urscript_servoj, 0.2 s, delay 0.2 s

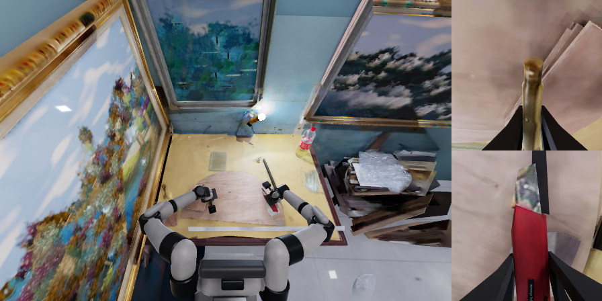R joints -51 54 -67 -86 66 50 -3, 435 -284 63, 18 8 -98, 45 -89 0, 31. L joints -50 40 -70 -95 -56 -16 -65, 454 125 63, 22 13 -97, -31 95 6, 15. Camera -57 30 1223, 62 -2 -79, -1 -100 2
servoj([-0.8929, 0.9344, -1.1687, -1.5043, 1.1501, 0.8740, -0.0537]) # right
rq_move(169) # right
servoj([-0.8774, 0.7039, -1.2231, -1.6520, -0.9742, -0.2850, -1.1353]) # left
rq_move(212) # left

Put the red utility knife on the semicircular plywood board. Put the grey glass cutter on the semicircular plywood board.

servoj([-0.9168, 0.8360, -1.1897, -1.5104, 1.0452, 0.8957, -0.1130]) # right
rq_move(255) # right
servoj([-0.8787, 0.5995, -1.2534, -1.6724, -0.9960, -0.2414, -1.2024]) # left
rq_move(255) # left
